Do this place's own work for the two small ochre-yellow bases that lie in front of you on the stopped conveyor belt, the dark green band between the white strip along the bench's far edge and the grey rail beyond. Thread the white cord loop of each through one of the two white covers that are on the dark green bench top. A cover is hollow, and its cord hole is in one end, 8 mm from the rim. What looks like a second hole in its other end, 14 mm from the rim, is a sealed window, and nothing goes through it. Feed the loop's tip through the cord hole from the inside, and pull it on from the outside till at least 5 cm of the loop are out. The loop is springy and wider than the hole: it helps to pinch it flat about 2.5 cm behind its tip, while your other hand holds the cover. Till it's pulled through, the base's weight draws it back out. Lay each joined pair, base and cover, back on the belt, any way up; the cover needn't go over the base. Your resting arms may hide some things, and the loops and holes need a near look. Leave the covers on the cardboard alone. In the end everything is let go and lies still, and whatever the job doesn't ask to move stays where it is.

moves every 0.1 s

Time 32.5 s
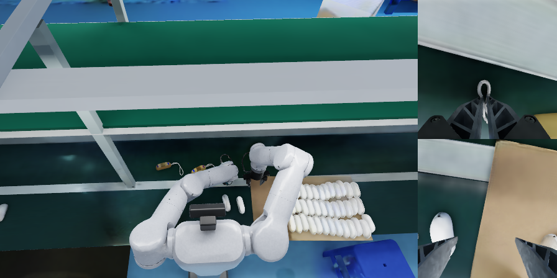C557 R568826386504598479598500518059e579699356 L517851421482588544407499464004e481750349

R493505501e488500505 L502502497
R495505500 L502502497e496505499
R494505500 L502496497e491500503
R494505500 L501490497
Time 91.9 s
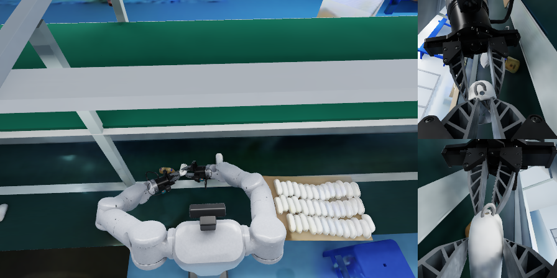C557 R464832411406530516480412542030e556759354 L464832408581520555506591459010e403755325

L490497492
R501501501 L494494488499500500518
R503502501 L501492487499500500517
R503502502 L507492492500500499512
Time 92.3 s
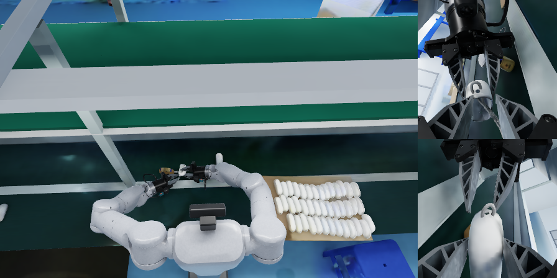C557 R463832410405528515481412543030e556759354 L461831404580522556504591458024e400753322

R505504504 L511491497
R506505505 L514492498500502497500
R506505504 L515492498500502497500
R506505504 L515492499500502497500
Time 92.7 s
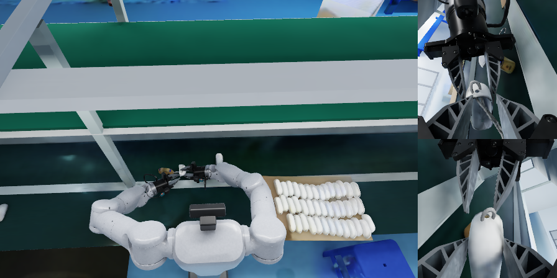C557 R463832410405528515481412543030e556759354 L462831404579522557505591458025e399752322

R505505504 L515492500501502497500
R505504504 L515493500501502497500
R504504504 L514493500501502497475
R504504503 L513493499500502497475
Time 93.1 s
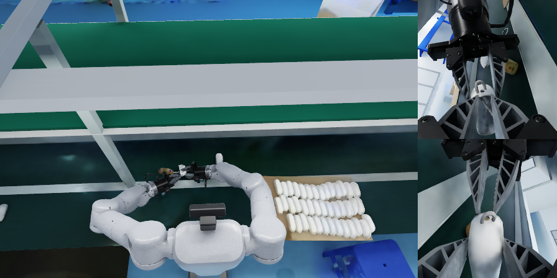C557 R464833410406530516479412542030e556759354 L464830405579521557505591459007e399752322

R503502503 L511495497500502498488
R501500503 L510498495
R500499503 L510498495
R500499503 L509498495499503498500
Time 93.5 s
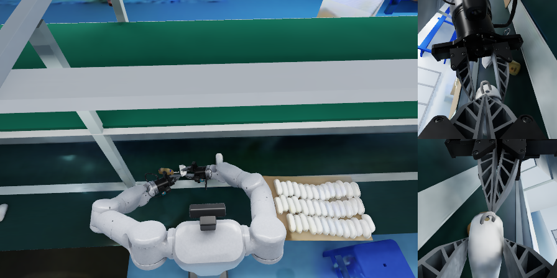C557 R464833410406530516479412542030e557759354 L464829405579521557506591459000e399752322

R500499503 L509498495499503498500
R501499503 L509498496
R501499504 L509498496
R501499503 L509498496
R501499503 L509498496
R501499503 L509498496
R500499504 L509498496
R500499504 L509498496
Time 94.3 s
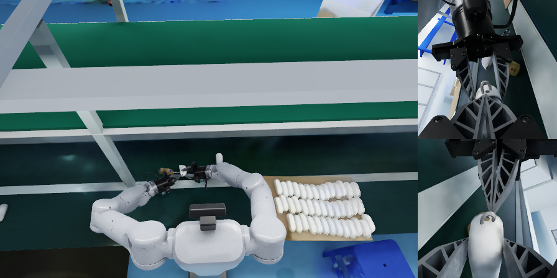C557 R464833410406530516479412542030e557759354 L464829405580521557506591459000e400752323

R501499503 L509498496
R501500503 L509498495
R501500503 L509498495
R501499503 L509498496
R501500503 L509498496
R501500503 L504499498
R501500503 L499500501
R501500503 L496500500
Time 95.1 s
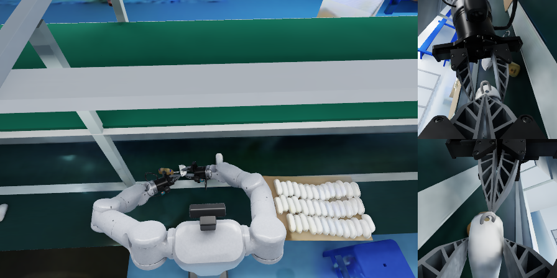C557 R464833411406530516479412542030e556759354 L464829405581520555506591458000e400753323

R501500503 L494499497
L492499495
L490499493
L496499493500499501530
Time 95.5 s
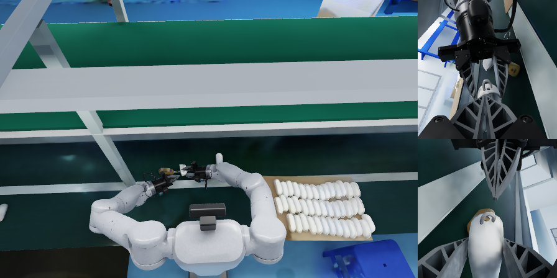C557 R464833411406530517479412542030e556759354 L462828403581519555507591459004e399752322

L502499493500499501530
L504500494499500501522
L501501496499500500505
L501500499
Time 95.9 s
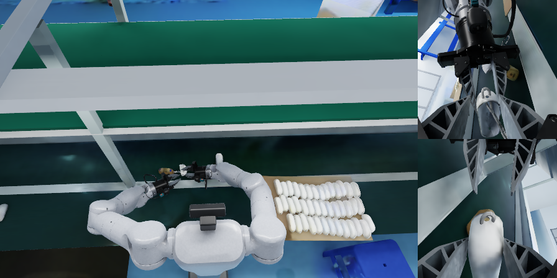C557 R464833411406530517479412542030e556759354 L463827401581519555507591458030e398751321

L503500499
L504500498
L503500498
hold
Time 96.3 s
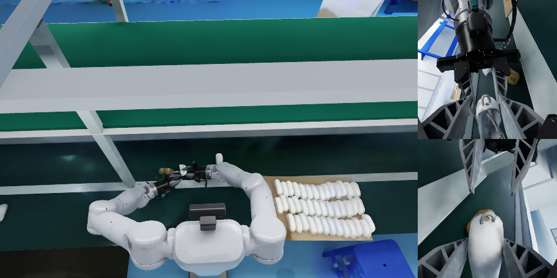C557 R464833411406530517479412542030e556759354 L466827401581519555507591458030e398751321

hold
L498501501
L498501501
hold
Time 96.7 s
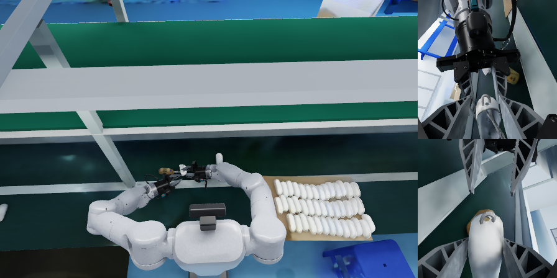C557 R464833411406530517479412542030e556759354 L465827401581520555507591458030e398751321

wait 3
L502501502
L505502504
L507503505
L507502505
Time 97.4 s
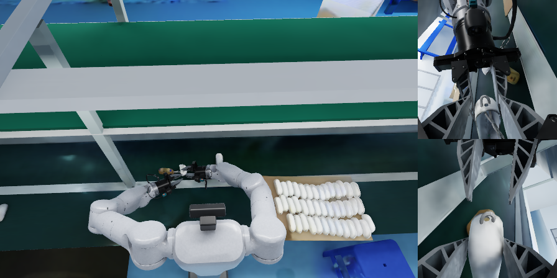C557 R464833411406530517479412542030e556759354 L467828402581520555506590458030e398752321

L505501504
L505501504
L505501504
L506501504
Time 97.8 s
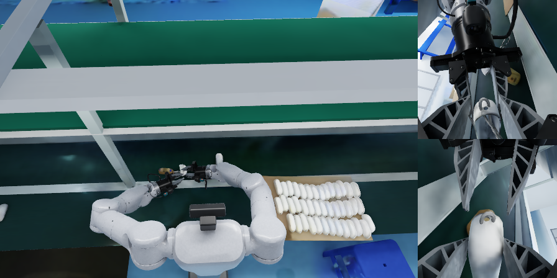C557 R464833411406530517479412542030e556759354 L468828403581520555506591458030e400752323

L505501504
L505501503
L503500502500500500471
L502500501500500500471
